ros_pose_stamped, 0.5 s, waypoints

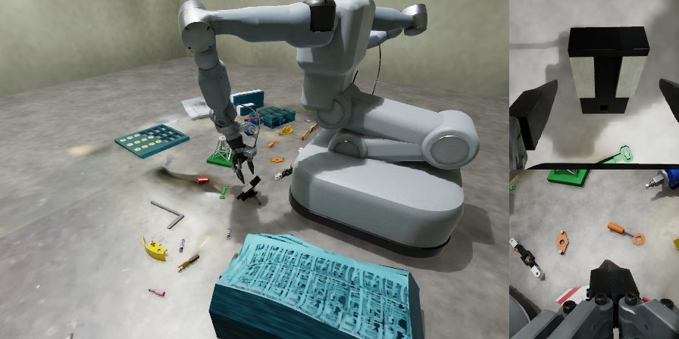R 208 -392 338, 42 48 -77, 52 -82 -24, 0. L 200 271 131, -36 -1 -93, -3 100 0, 81. Camera -277 1069 770, 41 -73 -54, -87 -49 1
right_pose: {position: {x: 0.2079, y: -0.3919, z: 0.3383}, orientation: {x: -0.913, y: -0.225, z: -0.276, w: 0.198}}
right_gripper: {position: 0.0000}
left_pose: {position: {x: 0.2004, y: 0.2714, z: 0.1309}, orientation: {x: 0.016, y: -0.983, z: 0.002, w: 0.182}}
left_gripper: {position: 0.0811}

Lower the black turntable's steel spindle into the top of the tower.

right_pose: {position: {x: 0.2077, y: -0.3918, z: 0.3382}, orientation: {x: -0.913, y: -0.225, z: -0.276, w: 0.198}}
left_pose: {position: {x: 0.1889, y: 0.2709, z: 0.1046}, orientation: {x: 0.016, y: -0.983, z: 0.002, w: 0.183}}
left_gripper: {position: 0.0821}
